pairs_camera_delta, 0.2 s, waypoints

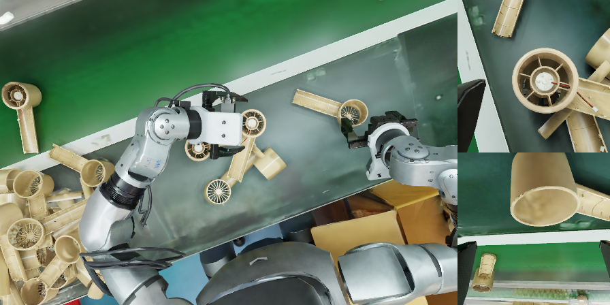R 270 -69 597, 1 -49 87, -99 12 7, 80. L 24 -52 574, 77 -6 63, -6 99 16, 82. Camera 699, 0 0 -100

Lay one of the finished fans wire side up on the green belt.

R: position x=-7 y=+2 z=-6 rotation rx=-3.6 ry=-3.6 rz=+5.0 grip=+1 | L: position x=+13 y=-3 z=+27 rotation rx=+0.4 ry=+0.3 rz=-1.4
